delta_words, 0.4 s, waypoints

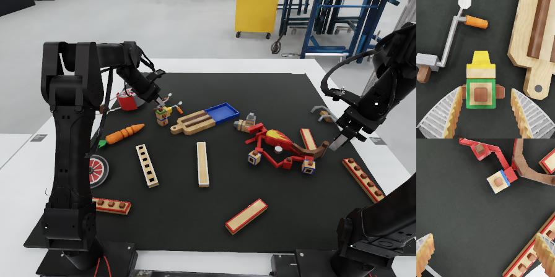R 330 365 422, -17 97 18, 72 0 69, 80. L -197 454 742, 38 86 34, 70 -2 -72, 40. Camera 566, -1 66 76, 100 1 0

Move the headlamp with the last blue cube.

R up 1 tipaway 0 open 1 L left 2 down 2 away 5 tipaway 1 tipleft 1 close 1
